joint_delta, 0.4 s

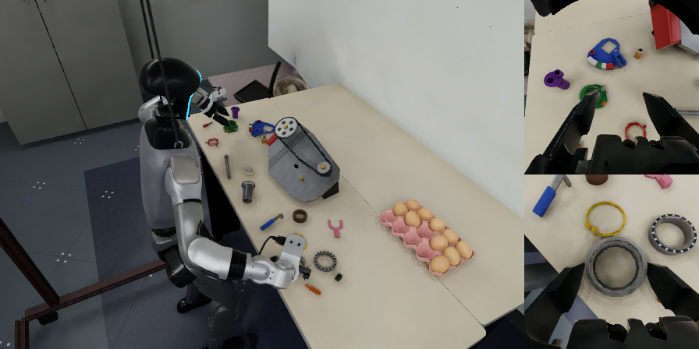R joints 3 -62 -14 21 25 6 69, 219 -312 14, 45 53 -72, 73 -69 -5, 80. L joints 4 64 33 -10 -41 55 -34, 251 333 83, 69 -18 -70, -24 -97 1, 66. Camera -68 -805 863, 28 68 -67, 93 -38 0

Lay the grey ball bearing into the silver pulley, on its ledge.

R481466458383565743363502 L500500500500500500500499
